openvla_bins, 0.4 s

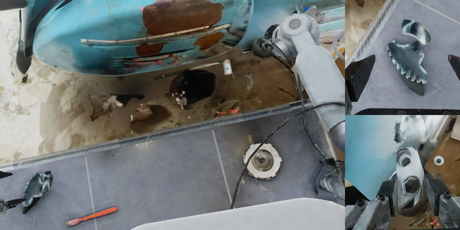R 306 -223 1200, 5 -12 99, 67 74 6, 33. L -429 199 1088, 60 -3 80, 60 69 -41, 89. Camera 1191, 0 -31 -95

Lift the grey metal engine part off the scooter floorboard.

129 121 103 128 129 127 0 128 128 128 128 128 128 225
